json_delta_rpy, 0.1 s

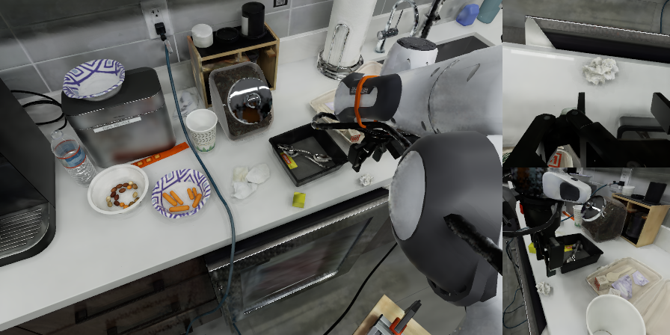R 334 -464 81, -4 1 -100, 24 97 0, 67. Camera 165 112 759, 43 -41 -80, -68 -73 0

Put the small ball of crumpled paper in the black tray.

{"arm": {"position": {"x": -3.3, "y": -1.1, "z": 0.0}, "rotation": {"roll": 0.0, "pitch": 0.0, "yaw": -1.0}, "grip": 0.77}}
